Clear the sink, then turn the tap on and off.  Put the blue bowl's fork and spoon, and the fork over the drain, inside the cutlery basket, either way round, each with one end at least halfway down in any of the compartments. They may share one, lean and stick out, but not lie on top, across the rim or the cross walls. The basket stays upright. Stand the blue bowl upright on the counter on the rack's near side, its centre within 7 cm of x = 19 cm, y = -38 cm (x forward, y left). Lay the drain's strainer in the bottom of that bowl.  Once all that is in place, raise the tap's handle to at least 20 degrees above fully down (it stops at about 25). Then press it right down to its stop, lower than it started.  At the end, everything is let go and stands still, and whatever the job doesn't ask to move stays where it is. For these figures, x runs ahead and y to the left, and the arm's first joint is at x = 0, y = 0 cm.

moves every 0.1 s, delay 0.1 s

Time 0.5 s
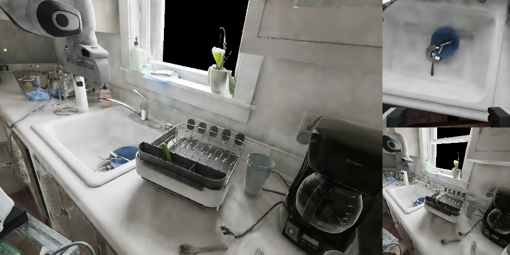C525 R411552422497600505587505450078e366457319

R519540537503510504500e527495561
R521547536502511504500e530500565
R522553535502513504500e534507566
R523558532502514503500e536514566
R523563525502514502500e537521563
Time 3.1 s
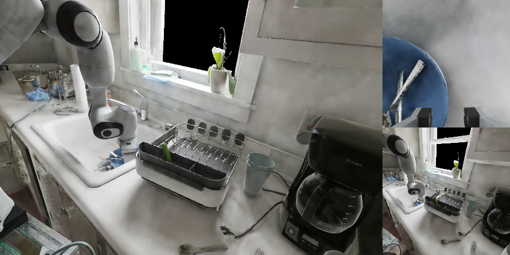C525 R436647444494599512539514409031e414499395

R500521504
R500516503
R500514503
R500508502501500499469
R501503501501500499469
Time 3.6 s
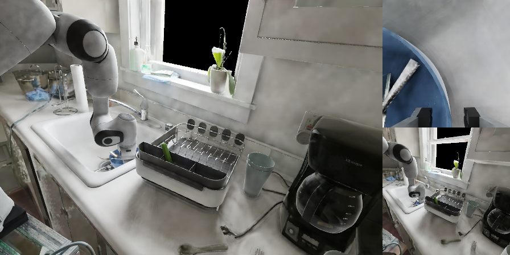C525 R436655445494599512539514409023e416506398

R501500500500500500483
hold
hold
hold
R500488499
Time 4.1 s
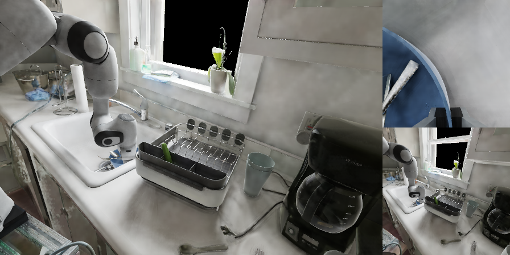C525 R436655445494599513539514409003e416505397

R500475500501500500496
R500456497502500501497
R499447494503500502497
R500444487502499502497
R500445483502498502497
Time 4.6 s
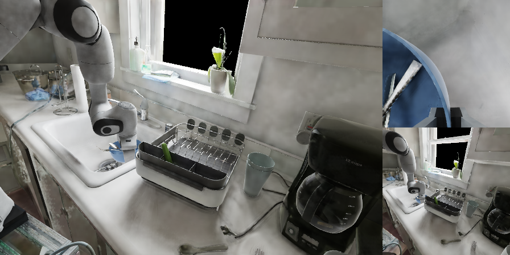C525 R436637444493599515539517409003e414492390

R500448477501497502497
R501450473501496503497
R502453467500496503497
R501455464500496503497
R501457462499496502497
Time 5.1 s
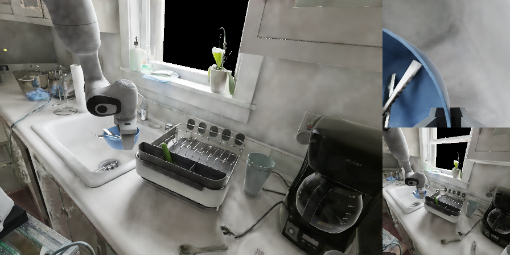C525 R438611431488598516543520412003e405470371

R502457462499495502497
R503457463499495502497
R503457462500496503497
R502460464500496502497
R502463466499496502497
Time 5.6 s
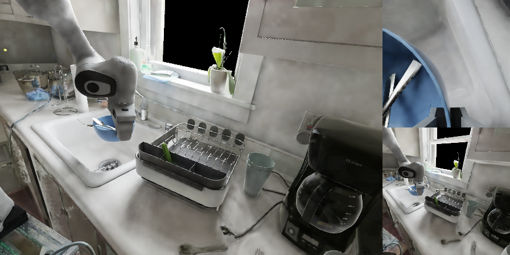C525 R439589411483598514549521415003e388457350

R501474476499497501497
R502481484499498501497
R501492494
R500497498
hold
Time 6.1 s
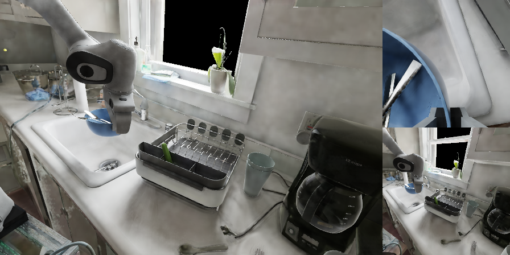C525 R439579401480597511552520417003e377454340

hold
R503501488501498500497
R507502476501495500497
R510502464500494500497
R509501464500495500497
R508501466500495500497
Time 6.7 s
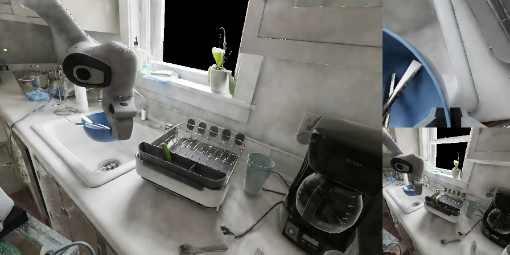C525 R442580392480597511557521421003e376454338

R508502465500494500497
R508501464500494500497
R508501464500494500497
R505500477500496500497
R506501478500497500497
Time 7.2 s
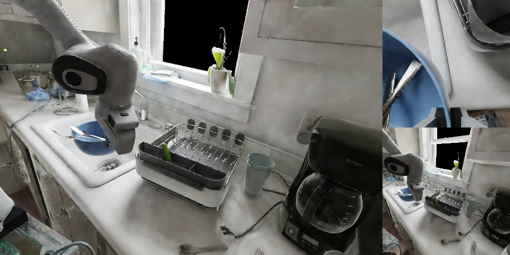C525 R446581374479597509565521427003e374454334

R508501474500495500497
R510503462500495500497
R506502475500496501497
R508502480500496501497
R514503476500495500497
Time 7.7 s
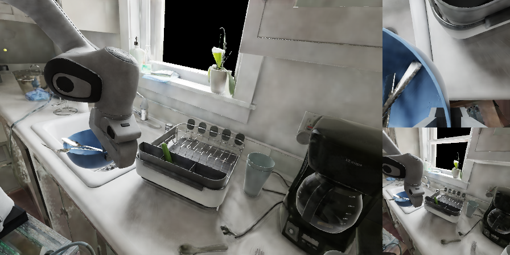C525 R449582361478597507570521432003e375454332

R520504465500495500497
R512503477500497500497
R514504484500497500497
R519505481500496500497
R527507471500496501497
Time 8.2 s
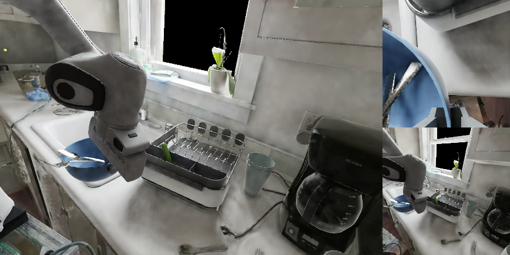C525 R457584349478597506575520437003e380454333

R518505481500497501497
R518504488500497500497
R523504486500497500497
R532508478500497500497
R521506485
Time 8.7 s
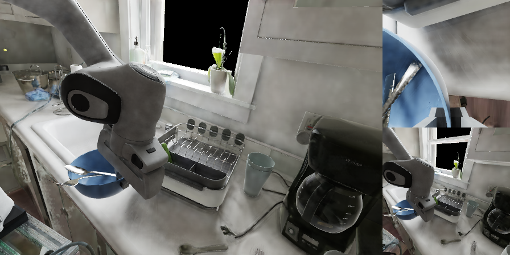C525 R470587337478597504578520441003e393457335

R519504491500498501497
R524504489500497500497
R534508482500497501497
R522507488
R520507492501498501497
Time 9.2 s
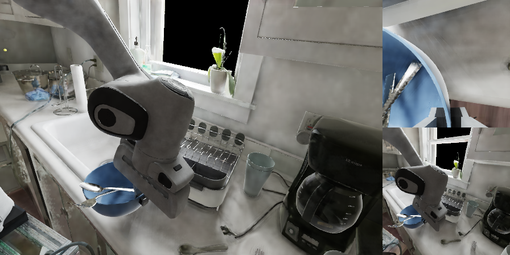C525 R481590332477597503580520444003e405460337

R524509491
R532516485500498500497
R520512490
R511516499
R508524504
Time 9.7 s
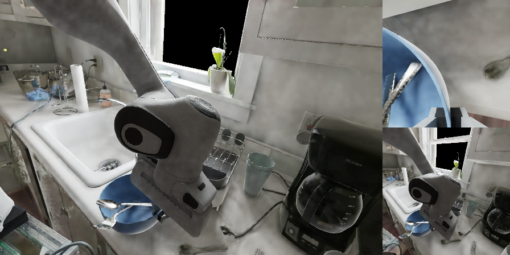C525 R492596327477597502582521446003e417467338

R509527502
R507520500
R504509500
R502508500
R501512501
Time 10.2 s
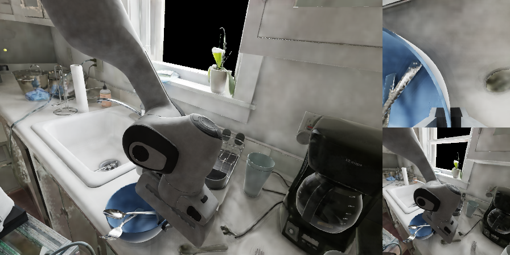C525 R495605328477597502582521446003e424471340

R501507500501499500519
R501501500501499500519
R500499499500500500518
hold
hold
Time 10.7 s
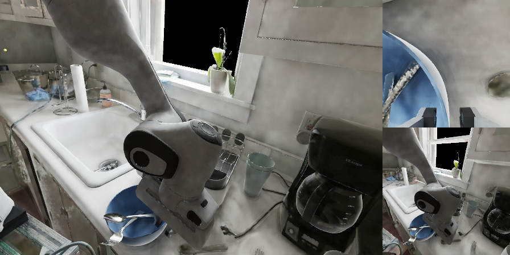C525 R495608328477597503582521447022e425472340

hold
R502489500
R505478499
R500462495501497498520
R494456491502494496520
R480466488504492493512
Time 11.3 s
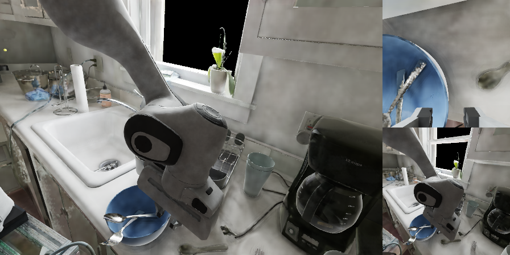C525 R496597327479598503584519450037e419468338

R472479487505490491500
R476492488504492492500
R476491489504493493500
R478489490505492493500
R477490489505493493500
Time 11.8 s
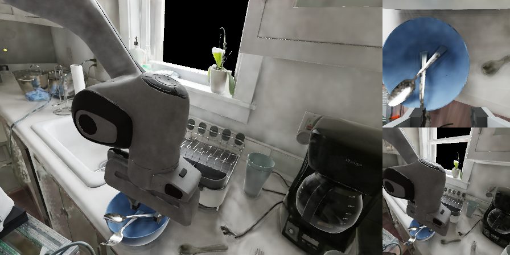C525 R485587321491599508593511465043e402459333

R480492490504494494500
R486494494503494495500
R488495495503496496500
R488496495503497497500
R492496495502497497500
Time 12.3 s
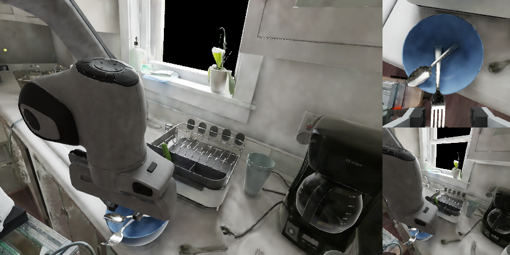C525 R475583317500599514597504475043e389456330

R495497497501498498500
R495498498501499498500
R495498497501498498500
R494497496502498498500
R494497496502498498500
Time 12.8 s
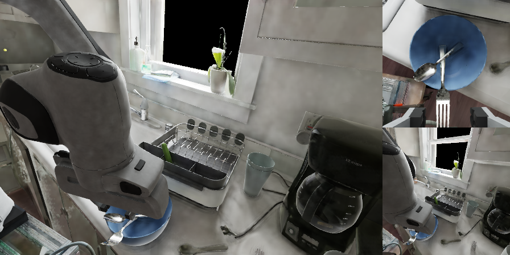C525 R473581316502599515598501478043e385455329

R496499498
R498500499
hold
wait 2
R499510498
R498520497501500500500
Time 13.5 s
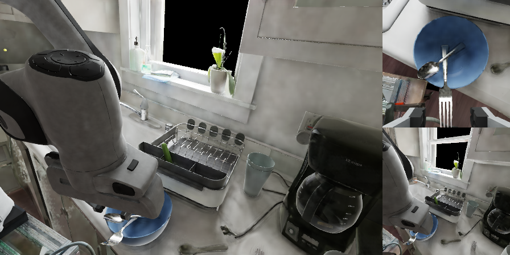C525 R471581315504598517598500480043e384455328

R498529496502499500500
R500528496
R502526498502500499500
R502526499
R502522501
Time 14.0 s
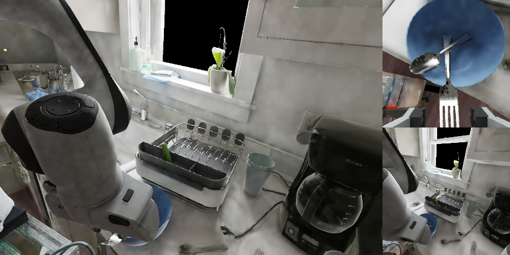C525 R470594313504598520598500480043e396457330

R502517502
R502512503
R502511502
R502507501
R502502500
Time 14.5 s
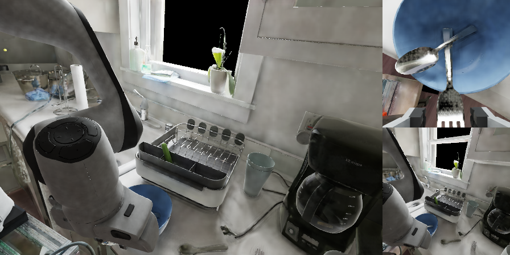C525 R470602314504598520598500480043e405460332

R501499500501500500494
R500499500501500500494
R500500501501500500489
R501500501500500500489
R501500501500500500489
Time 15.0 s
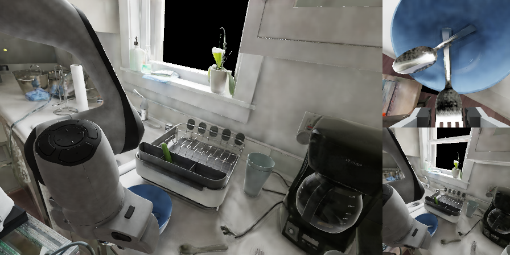C525 R470602314504598520598500480029e406461332

R500500501500500500489
R500500501500500500494
R500500501500500500494
R499493490500500500494
R497487480500500500504
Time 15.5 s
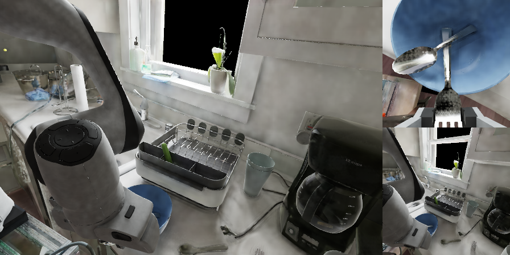C525 R471602314504598520598500480026e405460332

R493477466
R490472460
R494461474495501502500
R498452491491502503500
R503447512486503503500
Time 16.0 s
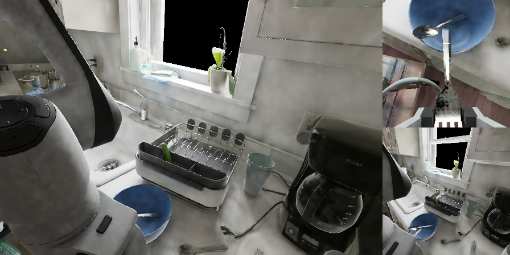C525 R468587299504599516598500479026e391457327

R502449516486503504500
R509455522484503505500
R516459527485504505500
R522465532485504505500
R523469533485504505500
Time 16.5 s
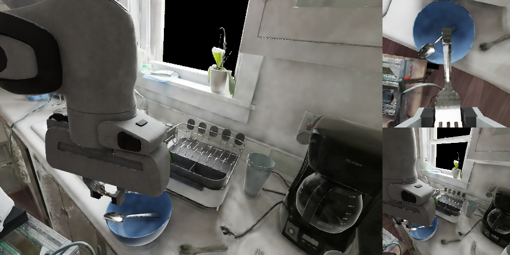C525 R473563310498600491597500474026e372454329

R525470535485504505500
R526471535485504505500
R526470535486504505500
R526469534486504505500
R523477532489503504500
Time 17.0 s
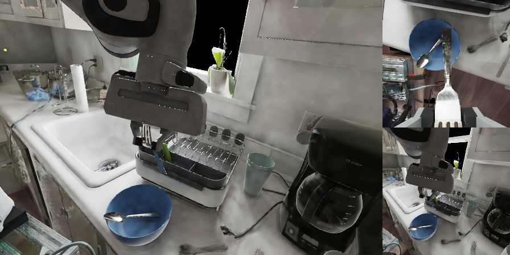C525 R486547329489593466595500468026e381454335

R520485528491503504500
R517490525492502503500
R511492515494501502500
R509496515496501501500
R508499513497501501500
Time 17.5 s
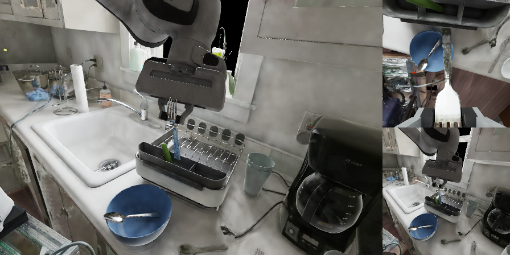C525 R494541342483587454594500465026e393457339

R510500518497501501500
R508499516497501501500
R506498509
R504498505498500501500
R503500505
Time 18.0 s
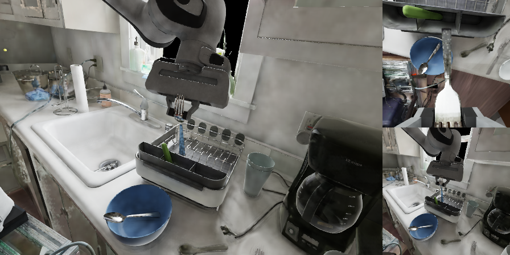C525 R498541349482585451593500465026e398458342

R503501506
R504501507
R504501506498501500500
R504501506
R503501504
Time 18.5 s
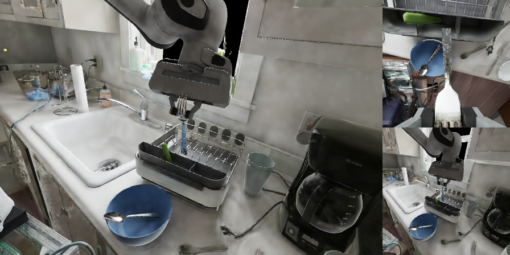C525 R499541352481585450593500464026e401459343

R501499502
hold
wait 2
R501510500
R502520500501500500500
R502529501
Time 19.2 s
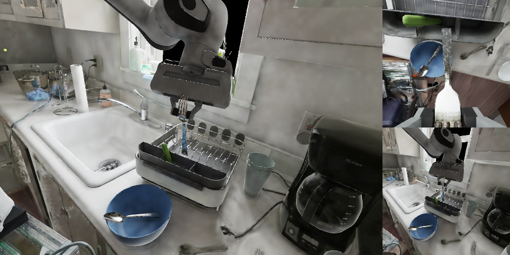C525 R500543353481584450593500464026e403460343

R502528500
R501525501
R501526502501500499500
R500528502
R500526501
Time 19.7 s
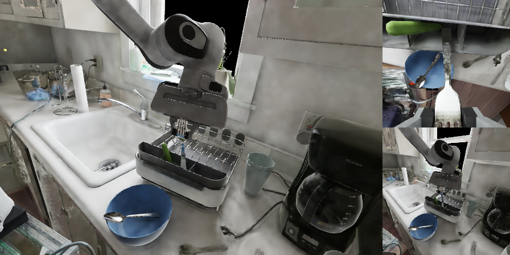C525 R500557354481585451593500464026e407462344

R500516500
R501512501
R500512501
R500516501
R501513500
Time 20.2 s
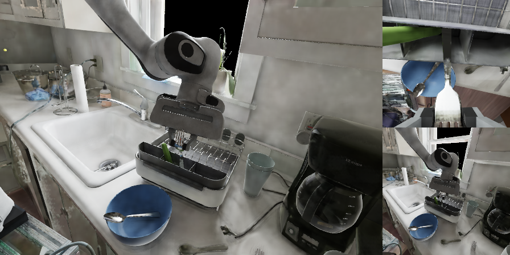C525 R499566355481585451593500464026e410463345

R501508500
R500506500
R500508500501500499500
R501509499
R501508499
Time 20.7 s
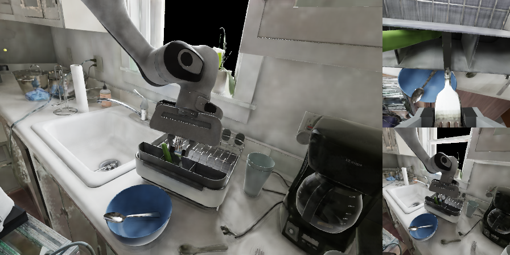C525 R499570355481586452593500464026e412464346

R500507500
R501504500
hold
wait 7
R500501500500500500514
R500501500500500500510
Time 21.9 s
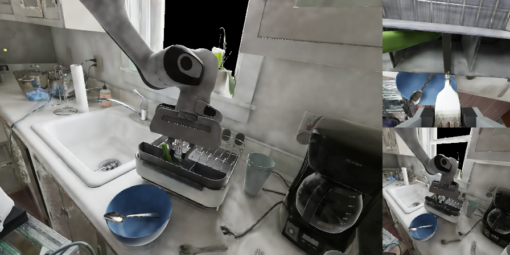C525 R500572355482586452593500464027e412465346

R500501500500500500507
hold
hold
hold
hold
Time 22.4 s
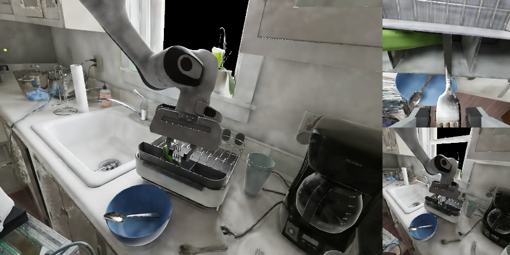C525 R500572355482586452593500464034e412464346

hold
R501487505
R503475510
R502456509505500499500
R500449504509500498500
R483458490513505496513
R467473484514509495513
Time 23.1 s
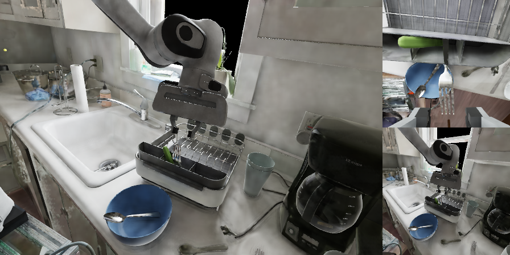C525 R500554358484590460593499463036e403460343

R461495483512510495508
R464503486508509496500
R467508489507510497500
R470512487507511495500
R471514484508512494500
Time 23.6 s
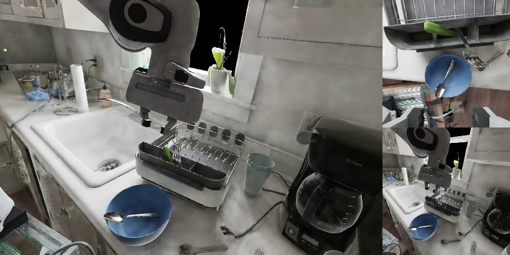C525 R483552350486597479584500446046e383455337

R476515487506509496500
R483520488506509496500
R487525486506511495500
R488528485506510494500
R490529486505509494500
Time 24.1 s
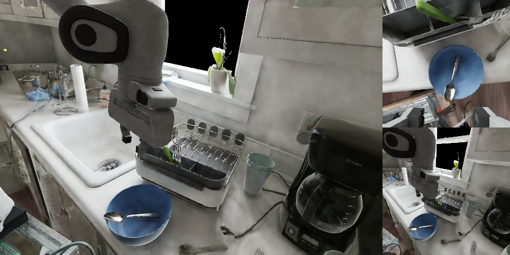C525 R473562342492599492572500430046e373454333

R493528488505509494500
R494532486505510495500
R497521491503506497500
R498517494503505497500
R499516494503506496500
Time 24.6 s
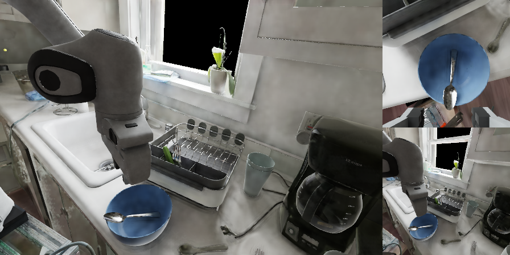C525 R469575337500600500561500420046e375454332

R496521490503506496500
R497518492502504497500
R499511495502503498500
R499507497
R499508498501502498500
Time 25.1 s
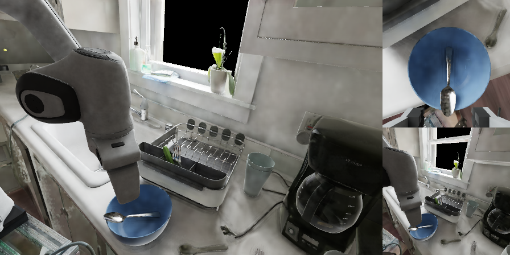C525 R468582333505600504554500416046e379454332

R500507498501502498500
R499508497501502498500
R499507497501502499500
R499507497501502499500
R499506498
